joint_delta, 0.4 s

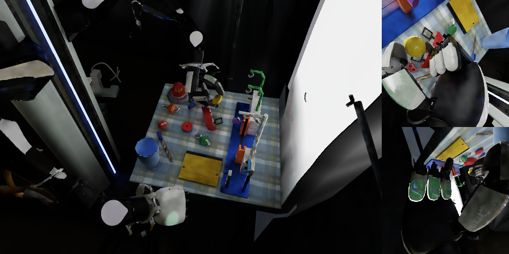R joints -56 -33 70 -55 38 38, 350 -300 113, -34 83 -45, -92 -18 36, 64, tips 47 123 71, 58 38 85, 27 85 -4, 45 78 -12, 57 81 -32. L joints 27 -55 62 121 -45 57, 460 118 95, 67 11 -73, -39 -78 -48, 41, tips 36 -106 74, 40 -42 81, 18 -76 6, 34 -76 -8, 48 -75 -21. Camera 505 -573 815, -13 59 -79, 98 21 0

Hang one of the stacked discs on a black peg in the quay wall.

R500500500500500500506t500500500i500501500 L491494547624480570485t500500500
